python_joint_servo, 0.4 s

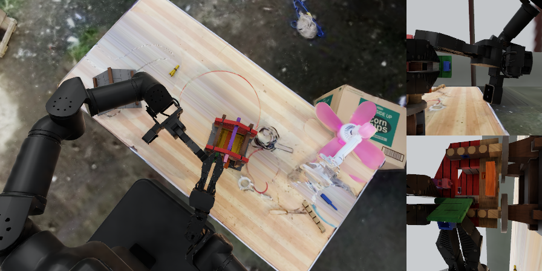R joints -36 -44 92 -117 153 18 68, 426 1 190, 93 32 16, -33 94 -1, 10. L joints -68 39 -89 -60 -66 -63 56, 400 33 137, -13 -99 0, 0 0 -100, 14. Camera 342 -12 985, 14 11 -98, 62 -78 0
right.servo_j([-0.632, -0.776, 1.601, -2.038, 2.672, 0.316, 1.194])
right.gripper.move(0.010)
left.servo_j([-1.195, 0.679, -1.557, -1.047, -1.149, -1.097, 0.975])
left.gripper.move(0.014)

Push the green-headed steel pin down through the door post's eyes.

right.servo_j([-0.619, -0.763, 1.606, -1.999, 2.689, 0.345, 1.191])
right.gripper.move(0.000)
left.servo_j([-1.241, 0.592, -1.601, -0.934, -1.298, -1.143, 1.145])
left.gripper.move(0.000)
